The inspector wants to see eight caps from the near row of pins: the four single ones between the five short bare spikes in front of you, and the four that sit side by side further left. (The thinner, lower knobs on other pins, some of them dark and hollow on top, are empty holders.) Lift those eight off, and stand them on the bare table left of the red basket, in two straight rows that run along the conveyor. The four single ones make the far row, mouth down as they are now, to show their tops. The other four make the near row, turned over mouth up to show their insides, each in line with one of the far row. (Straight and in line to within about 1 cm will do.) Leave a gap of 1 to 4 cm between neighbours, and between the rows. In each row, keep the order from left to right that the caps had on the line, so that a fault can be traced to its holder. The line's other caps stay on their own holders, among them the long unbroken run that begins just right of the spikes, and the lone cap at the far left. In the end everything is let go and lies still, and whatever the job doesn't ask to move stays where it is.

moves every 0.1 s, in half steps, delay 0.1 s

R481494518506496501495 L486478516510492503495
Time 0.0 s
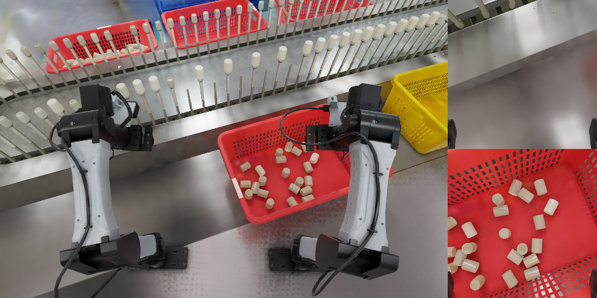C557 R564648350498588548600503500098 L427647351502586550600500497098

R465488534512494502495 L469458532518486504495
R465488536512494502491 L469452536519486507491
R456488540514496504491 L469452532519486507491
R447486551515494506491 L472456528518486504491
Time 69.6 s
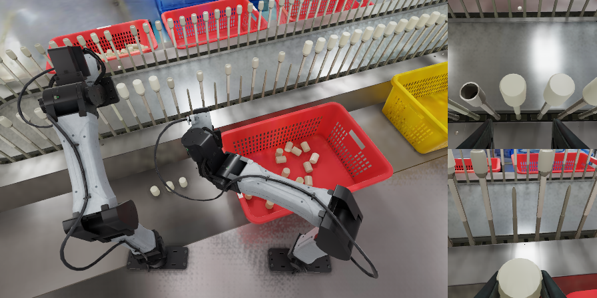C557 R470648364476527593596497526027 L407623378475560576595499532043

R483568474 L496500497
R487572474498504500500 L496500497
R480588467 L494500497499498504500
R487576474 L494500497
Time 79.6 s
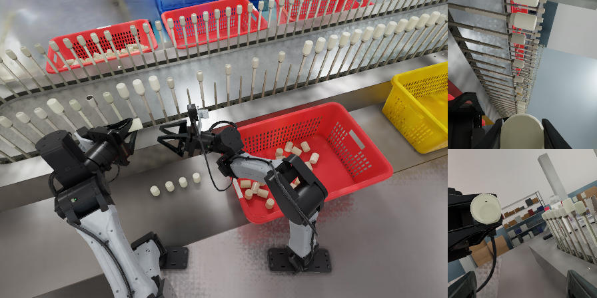C557 R446637350406465495480543588065 L434622347529522593484405527027

R493492505499492506500 L501516506491500477500
R491494509499494504500 L499512508493500481500
R493496509499496504500 L499512506492500483500
R493492509499496504500 L499510506494500485500
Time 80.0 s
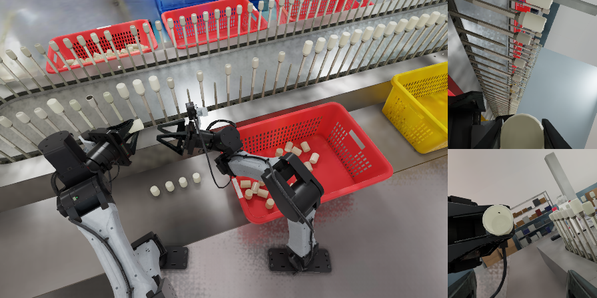C557 R445635351407463493476544587065 L433625349531523592475408531027

R493492509499498506500 L499510506494500485500
R493494509 L499508506496500487500
R495498509 L502504502497500490500
R495498509 L502500498499500494500
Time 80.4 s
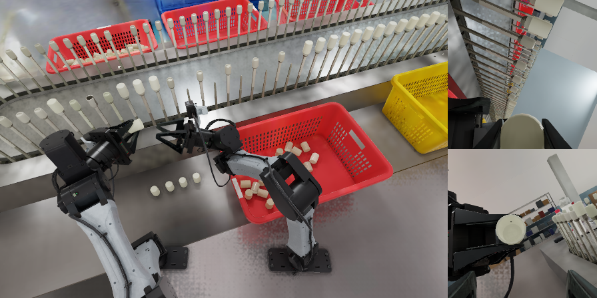C557 R445635351408461492474544586065 L432626351532524592470411533027

R495498507 L505498497
R495498507 L505496497
R495498507 L505496497
R495498507 L505496497
R495498507 L505496497
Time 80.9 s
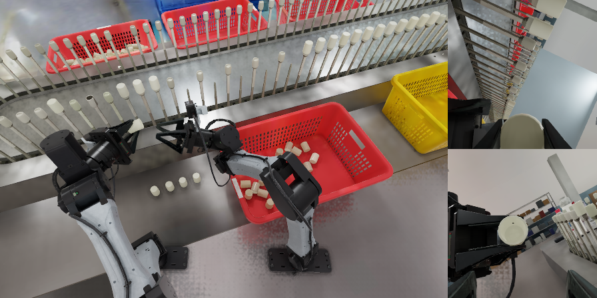C557 R445634351408461492474544586065 L432627351532524592470411534027

R495500507 L505496497
R497500506 L505496497
L505496497
L505496497
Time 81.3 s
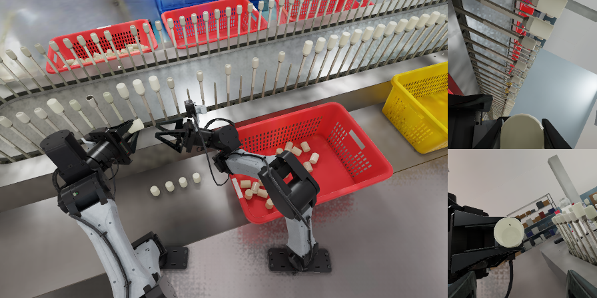C557 R444634352408461492474544586065 L432627351532524592468411534027

L505496497
L503498496
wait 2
R483482494504500501500
R466466485
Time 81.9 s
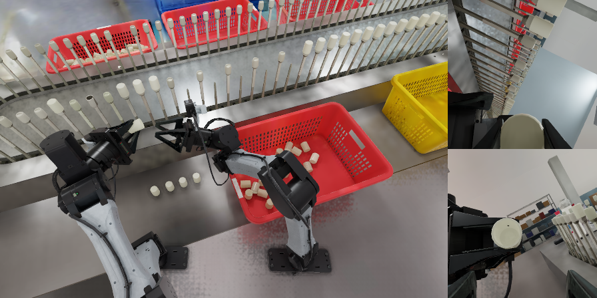C557 R444634352409460492474543586065 L432626350532523592468411534027

R454460482506502501500
R452462479510504501500
R465472489508504501500
R476484497504504501500
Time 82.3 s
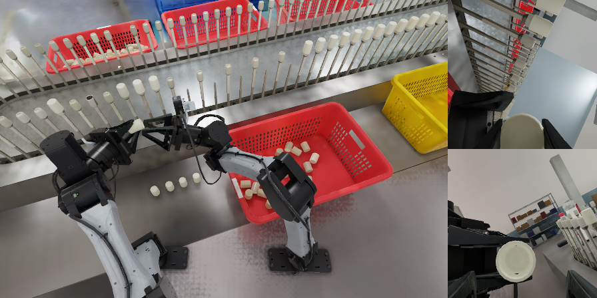C557 R436627349409460491473541587065 L432626350532523592468411533027

R480496501498502500500
R480502501496500497500
R484504498
R492502497
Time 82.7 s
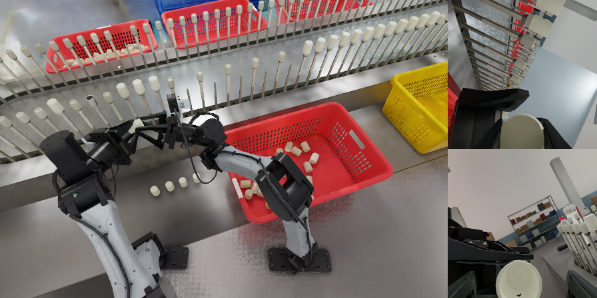C557 R434626349409460492474542587065 L432626350532523592468411533027

R494502497
R496502497
R496504497
R496504497
R496504497
R496504497
R496504497
R496504497
R496504497
R496502497
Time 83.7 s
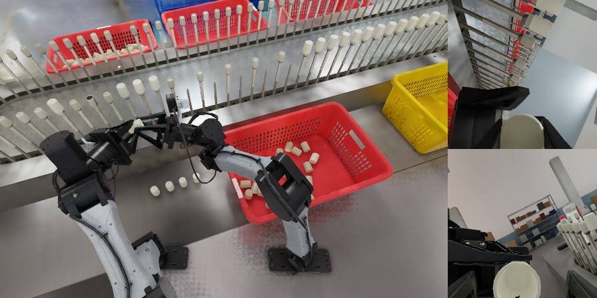C557 R433626349409460492474543586065 L432626350532523592469411533027

hold
hold
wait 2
R500500500500500500495
R500500500500500500495
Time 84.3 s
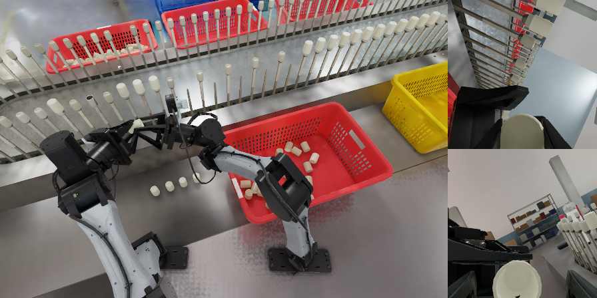C557 R433626349408461492474543586063 L432626350532523592469411533027

R500500500500500500491
R500500500500500500491
R500500500500500500491
R500500500500500500491
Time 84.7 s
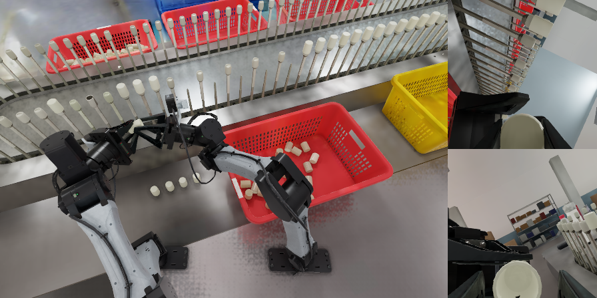C557 R433626349408461492474543586050 L432626350532523592469411533027

R500500500500500500491
R500500500500500500491
R500500500500500500491
R500500500500500500491
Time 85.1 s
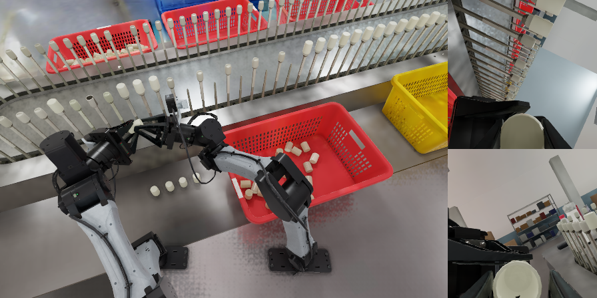C557 R433626349408461492474543586036 L432626350532523592469411533027

R500500500500500500491
R500500500500500500491
R500500500500500500491
R502500500500500500491
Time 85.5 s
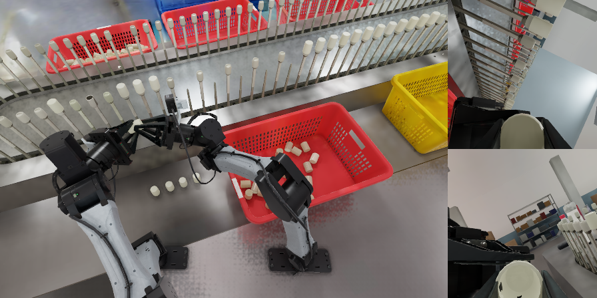C557 R433626349409461492474543586028 L432626350532523592469411533027

R502500500500500500495
R502500500500500500495
R502500502500500500495
R502500500500500500506
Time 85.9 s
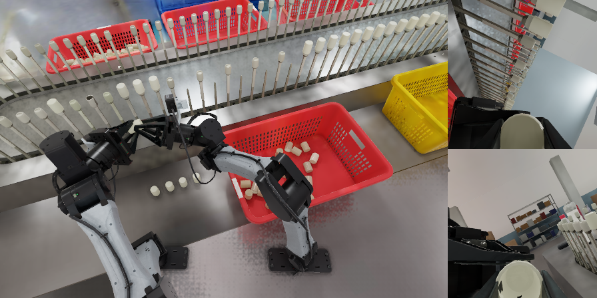C557 R433626349409461492474543586028 L432626350532523592469411533027

R502500502 L502500500500502500521
R502500500 L502500500500502500521
R502500500 L502500500500500500511
R502500500
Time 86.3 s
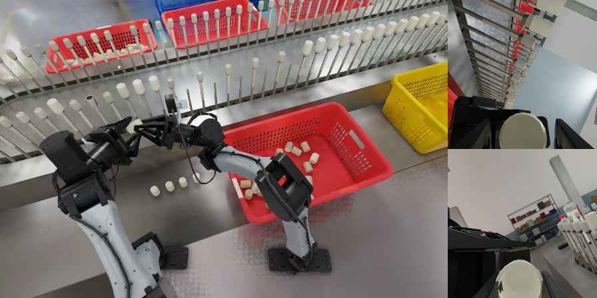C557 R433626349409461492474543586028 L432626350532523592469411534047

R502500502
R502502502
R529508508 L473504494497500504495
R559514512501502496500 L447508487497500508495
R553518509 L455498492503504510500
R543526498500504482500 L477480509508514529500
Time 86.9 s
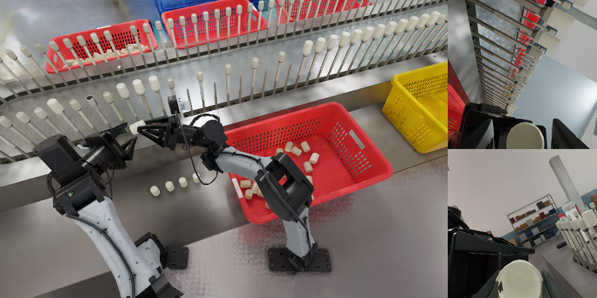C557 R437631352407463494476544587028 L425631349530529591466414538043

R528526472508502471500 L494468515508518544500
R516534456515504464500 L492466525509518556500
R511534451525506463500 L490472531506516561500
R501538448527506463500 L487480533503514563500
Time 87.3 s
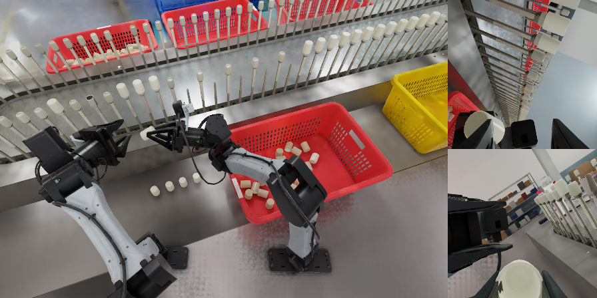C557 R438641351401486498491553585028 L425628351532535588485410541043

R497540449529506464500 L483482534501510565500
R496540457531508464500 L481484534501510565500
R497536463531510464500 L479484533499508564500
R494528469531510466500 L480480532499508564500
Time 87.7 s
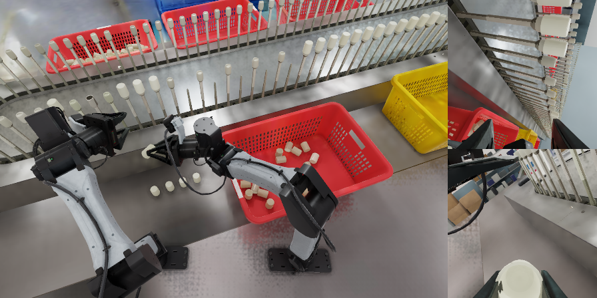C557 R436655343401515499506550587028 L424628357528545584513411544043

R492514473533510468500 L477482533499508564500
R491506477532510470500 L475484533499508564500
R491506481532512470500 L475486533497508564500
R490510483531512468500 L475486533497508564500
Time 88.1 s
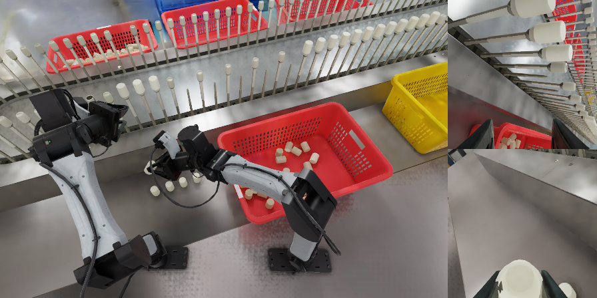C557 R434666337408540504520538590028 L423627362520555581540420544043

R488518486527512465500 L473484535497508564500
R486530488523514463500 L473484533498508562500
R481546491522514461500 L473484533498508562500
R483560492518514458500 L473484533498508562500
